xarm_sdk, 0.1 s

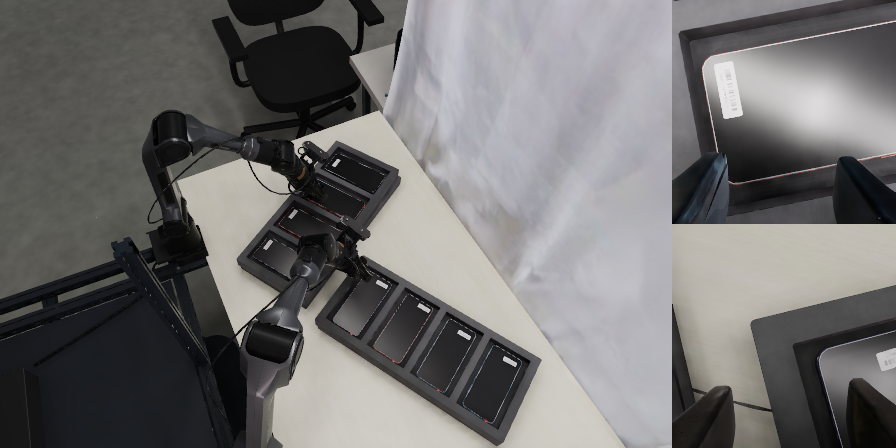R 372 24 110, 49 13 -86, 33 -94 4, 45. L 362 283 103, 35 14 -93, 34 -94 -2, 46. Camera 79 -502 1200, 23 50 -84, 91 -41 0
right.set_servo_cartesian([371.9, 24.3, 110.5, 177.2, -30.6, 20.9])
right.set_gripper_position(387)
left.set_servo_cartesian([362.0, 283.1, 103.1, -179.0, -22.3, 19.7])
left.set_gripper_position(390)

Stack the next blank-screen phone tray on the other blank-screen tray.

right.set_servo_cartesian([364.6, 58.5, 103.0, 178.4, -29.5, 26.7])
right.set_gripper_position(395)
left.set_servo_cartesian([358.2, 305.8, 102.4, -179.5, -23.2, 25.8])
left.set_gripper_position(393)
